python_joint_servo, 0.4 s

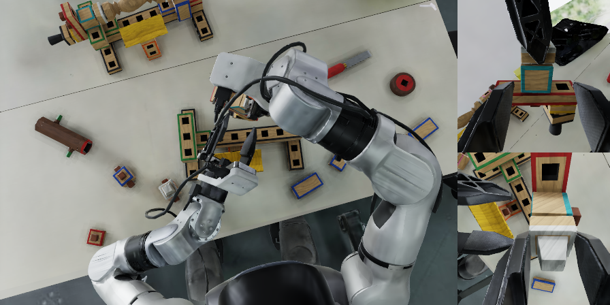R joints -135 -41 97 24 76 77 50, 320 -50 231, 19 21 -96, 85 -52 6, 31. L joints -40 41 -44 -52 -29 47 31, 288 -22 208, 82 -58 3, -49 -72 -49, 50. Camera 146 32 834, 16 -4 -99, -22 -98 0
right.servo_j([-2.360, -0.708, 1.700, 0.421, 1.335, 1.345, 0.877])
right.gripper.move(0.031)
left.servo_j([-0.690, 0.722, -0.762, -0.901, -0.508, 0.814, 0.541])
left.gripper.move(0.050)

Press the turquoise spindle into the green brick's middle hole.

right.servo_j([-2.360, -0.707, 1.703, 0.423, 1.327, 1.345, 0.877])
right.gripper.move(0.000)
left.servo_j([-0.686, 0.725, -0.752, -0.896, -0.503, 0.818, 0.544])
